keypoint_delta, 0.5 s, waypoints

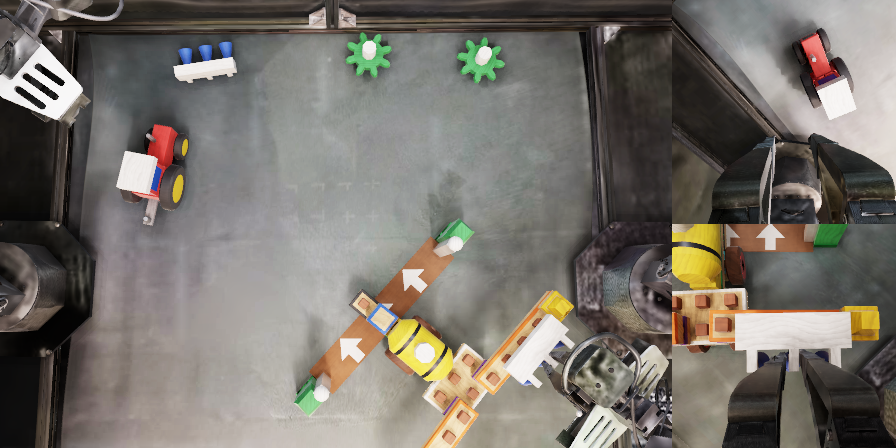R 274 718 -90, -38 86 35, 66 -1 75, 8. L -330 623 221, 1 100 0, 82 -1 -57, 27. Camera 861, 0 99 12, 100 1 0

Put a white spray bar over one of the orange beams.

R494505505505501506495501494 L500500500503500497496500503
